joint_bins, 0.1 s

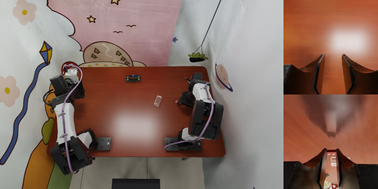R joints -12 82 46 -51 -3 102, 240 -256 46, 6 5 -100, -91 41 -4, 18. L joints 23 55 41 -28 18 16, 267 320 149, 76 0 -65, 0 -100 1, 33. Camera -179 -43 970, 46 2 -89, 1 -100 -2

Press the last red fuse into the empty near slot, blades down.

139 133 137 125 135 127 0 128 128 128 128 128 128 95
